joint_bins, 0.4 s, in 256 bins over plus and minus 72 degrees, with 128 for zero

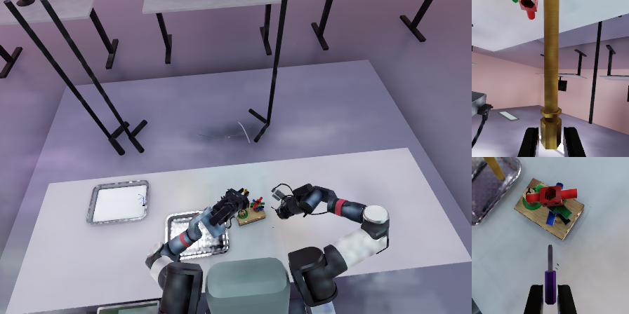R joints -66 -92 69 -119 -96 37 -93, 325 -208 207, 15 44 -88, 70 -68 -22, 10. L joints -43 36 -35 -129 17 55 -123, 399 -39 315, 65 -65 -39, 66 74 -12, 19. Camera -94 23 1422, 53 -3 -85, -9 -100 -2

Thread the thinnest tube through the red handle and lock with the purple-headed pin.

128 128 128 128 128 128 128 0 132 108 118 143 95 107 133 0
